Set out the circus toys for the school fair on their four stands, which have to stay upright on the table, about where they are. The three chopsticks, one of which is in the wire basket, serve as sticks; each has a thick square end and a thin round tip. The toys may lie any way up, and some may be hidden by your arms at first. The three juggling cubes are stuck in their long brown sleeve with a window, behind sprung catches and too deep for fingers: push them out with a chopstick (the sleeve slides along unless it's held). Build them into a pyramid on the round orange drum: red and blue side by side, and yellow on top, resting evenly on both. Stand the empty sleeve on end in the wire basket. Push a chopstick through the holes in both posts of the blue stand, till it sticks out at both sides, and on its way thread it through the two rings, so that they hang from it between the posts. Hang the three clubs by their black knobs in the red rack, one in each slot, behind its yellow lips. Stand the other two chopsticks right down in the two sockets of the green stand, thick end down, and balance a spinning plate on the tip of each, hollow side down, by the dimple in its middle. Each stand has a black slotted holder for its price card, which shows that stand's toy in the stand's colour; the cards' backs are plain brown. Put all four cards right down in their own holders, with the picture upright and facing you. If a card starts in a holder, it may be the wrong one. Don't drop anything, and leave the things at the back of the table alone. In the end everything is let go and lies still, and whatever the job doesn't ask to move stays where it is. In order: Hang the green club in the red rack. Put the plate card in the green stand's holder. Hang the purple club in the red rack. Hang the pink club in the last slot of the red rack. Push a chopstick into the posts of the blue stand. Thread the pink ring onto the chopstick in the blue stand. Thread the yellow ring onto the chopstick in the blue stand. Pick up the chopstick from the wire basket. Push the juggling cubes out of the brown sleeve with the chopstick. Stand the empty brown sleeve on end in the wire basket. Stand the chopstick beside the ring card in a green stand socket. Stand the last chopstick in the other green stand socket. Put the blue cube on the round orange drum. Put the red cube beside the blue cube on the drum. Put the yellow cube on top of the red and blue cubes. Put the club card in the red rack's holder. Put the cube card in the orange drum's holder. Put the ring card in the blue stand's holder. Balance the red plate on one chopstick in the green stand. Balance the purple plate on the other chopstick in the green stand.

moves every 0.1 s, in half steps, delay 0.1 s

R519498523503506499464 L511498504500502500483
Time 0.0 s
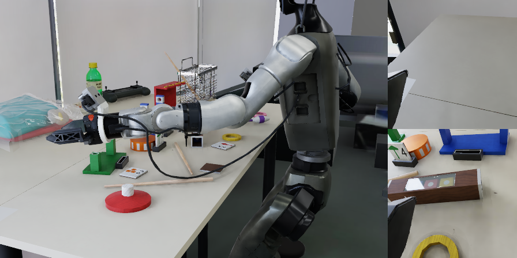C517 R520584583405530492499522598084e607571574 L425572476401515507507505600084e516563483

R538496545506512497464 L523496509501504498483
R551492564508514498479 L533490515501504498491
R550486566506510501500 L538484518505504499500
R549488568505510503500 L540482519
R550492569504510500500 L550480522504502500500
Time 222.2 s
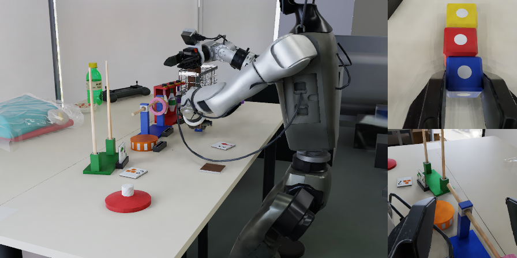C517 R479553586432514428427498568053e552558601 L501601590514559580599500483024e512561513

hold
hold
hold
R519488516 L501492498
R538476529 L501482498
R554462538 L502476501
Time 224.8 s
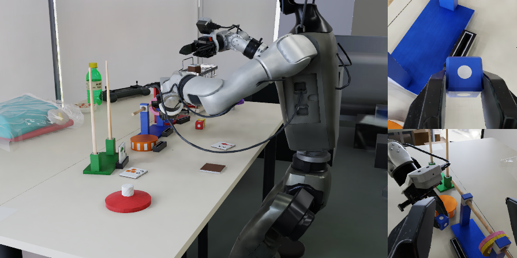C517 R491545595432514428427498568053e561553608 L477588567487560579599501516024e508556493

L441498447503476499490
L449496456503478499490
L457494463503482499490
L464492467503482499490
L467494469503484499490
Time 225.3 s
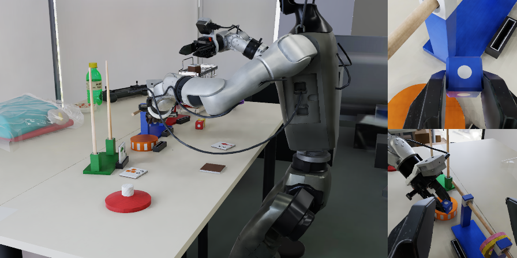C517 R491545595432514428427498568053e561553608 L468589559476560576596501529024e509555490

L473494475503486499490
L475494479502488501490
L477494480502490501490
L479496481502490501490
L479496481503490499490
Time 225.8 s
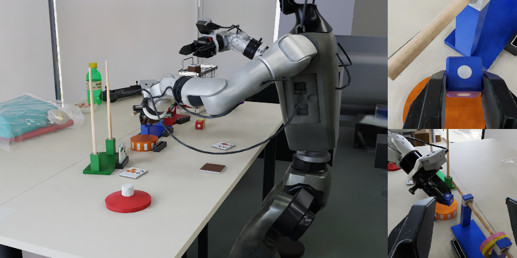C517 R491545595432514428427498568053e561552609 L464588555471560575593501536024e509555488

L479494481503490499490
L484494484502492501490
L488496488500494500490
L491496492
L492496493
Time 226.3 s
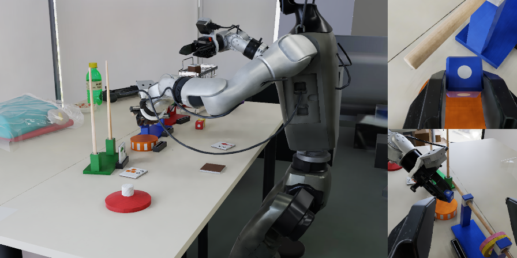C517 R491545595432514428427498568053e561552609 L462588553468560574592500539024e509555488

L494494494
L493492496
L495494497
L495496497
L497498498
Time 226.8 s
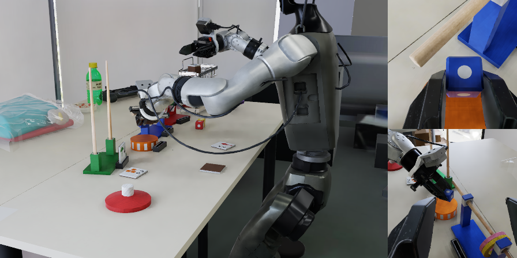C517 R491545595432514428427498568053e561552609 L461588552468559574592500540024e509555488

hold
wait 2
L498510499
L499520497
L501522498
L503526499
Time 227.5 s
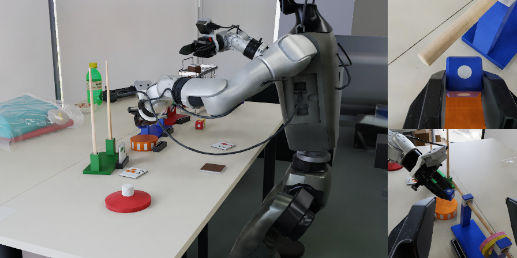C517 R491545595432514428427498568053e561552609 L460588552467558574591500541024e509555488

L504526500497500498490
L504526500
L505524499
L504524498
L504524498
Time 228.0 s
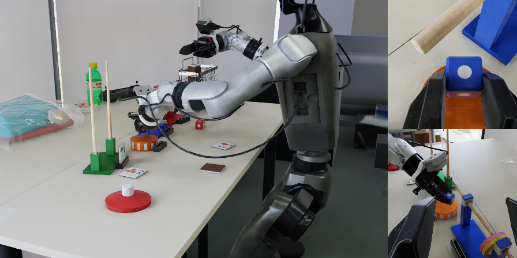C517 R491545595432514428427498568053e561552609 L460592552467559574591499542024e510556489

L504520500
L506514501
L506512501
L506510501
L507510500
L507510500
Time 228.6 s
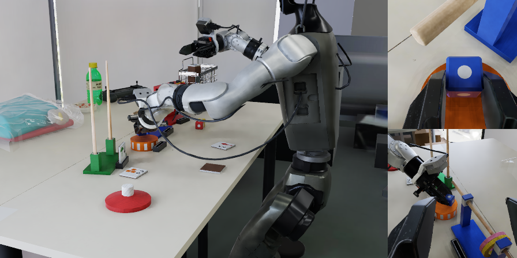C517 R491545595432514428427498568053e561552609 L460593552466559573591499542024e510557489

L504508500
L502504501
hold
hold
hold
L500500500500500500514
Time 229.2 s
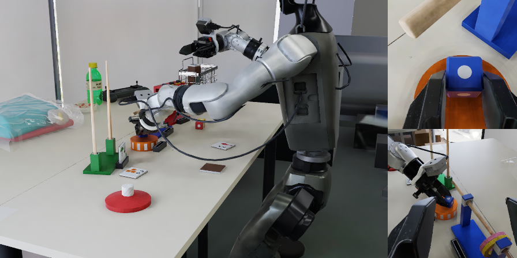C517 R491545595432514428427498568053e561552609 L461595552467560573591500541024e510557489

L500500500500500500512
L500500500500500500507
hold
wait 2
L505484487500500500510
L512470475500500500510
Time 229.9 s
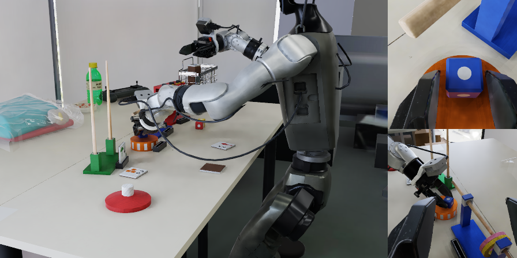C517 R491545595432514428427498568053e561552609 L461594552467560573591500541036e510557488

L528442461500500500505
L540420456
L555436493503514499500
L567464537504526498500
L561488550504528498500
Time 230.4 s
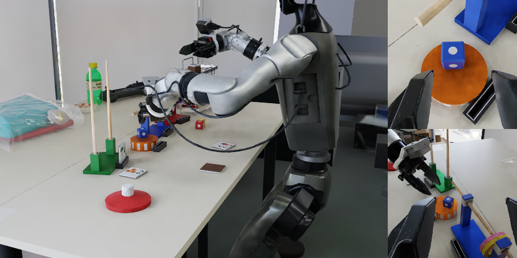C517 R491545595432514428427498568053e561552609 L468584545469561573593501538044e512552479

L555502553501524498500
L549510559500524500500
L548516565500524500500
L530514543499516502500
L529516542499514502500
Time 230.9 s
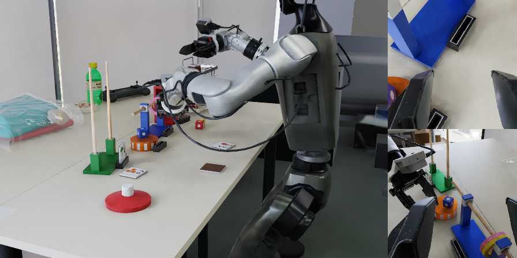C517 R491545595432514428427498568053e561552609 L480585559486560579598499518044e511555484

L531516550501516503500
L537520563502520501500
L525516545499514502500
L526516543499514502500
L529518549499518502500
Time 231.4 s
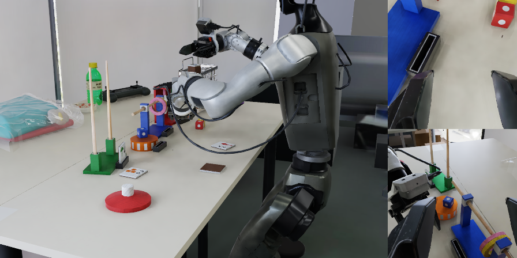C517 R491545595432514428427498568053e561552609 L488589570496559580600499506044e509558492

L535518555502520501500
L525516545501516503500
L521512535499514502500
L518508529499512502500
L516506523499512502500
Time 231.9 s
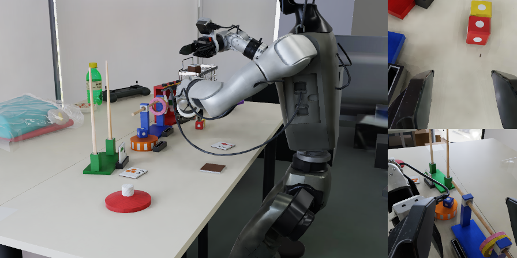C517 R491545595432514428427498568053e561552609 L495592580507559581600499492044e509559501

L514504520501510503500
L511502518502508501500
L509500517502506501500
L509500517502506501500
L510500515501508503500
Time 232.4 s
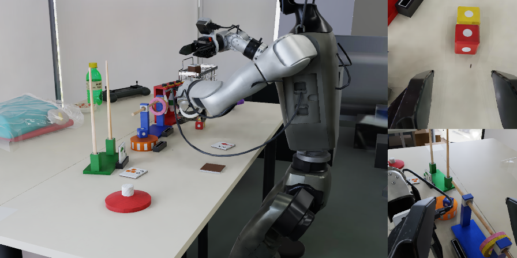C517 R491545595432514428427498568053e561552609 L498594584512559580599499486044e509559505

L510500515499508502500
L506498510
L501498505
L501496503
L501496503
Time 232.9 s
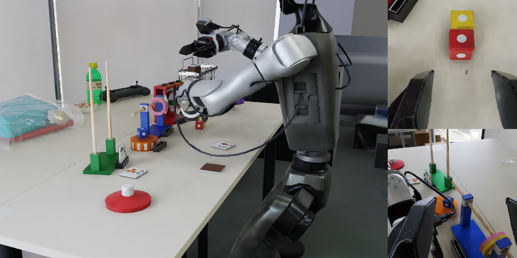C517 R491545595432514428427498568053e561552609 L499595586514559579598499483044e510559507

L502494504
L501494503
L501496503
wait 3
L504508516
L506518529
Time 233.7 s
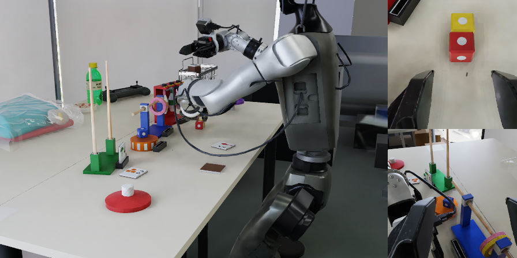C517 R491545595432514428427498568053e561552609 L499594587514559579598500482044e510559508

L501516522
L495518516
L499518518
L500520521
L500518516
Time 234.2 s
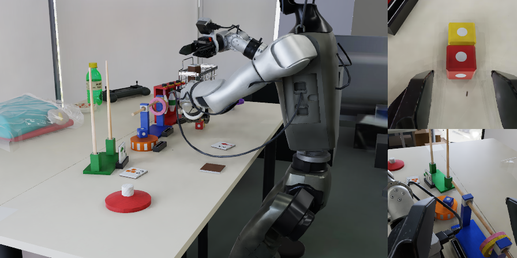C517 R491545595432514428427498568053e561552609 L501597592515559580598500482044e511560514

L498512508
L499510506
L501510510
L502512513
L500510507
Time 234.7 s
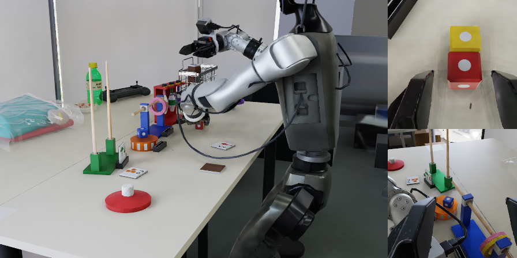C517 R491545595432514428427498568053e561552609 L501600595514559580598500483044e513560517

L500508504
L501508505
L500508504
L501504503
hold
